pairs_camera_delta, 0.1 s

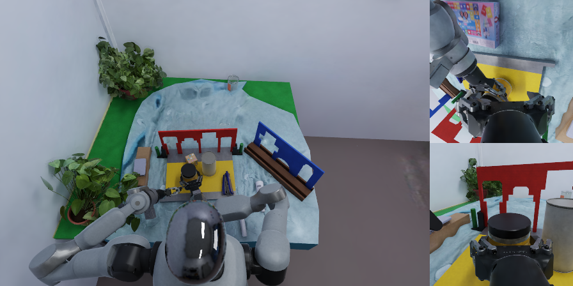R -148 162 1443, -31 -62 72, 95 -26 18, 84. L -210 239 1313, 37 -1 93, -91 21 37, 101. Camera 1397, 1 -55 -84

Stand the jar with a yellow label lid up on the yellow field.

R: position x=+0 y=+8 z=+15 rotation rx=+0.1 ry=+0.2 rz=+0.3 grip=-41 | L: position x=-22 y=-16 z=+13 rotation rx=-5.4 ry=-7.4 rz=+3.0 grip=+1
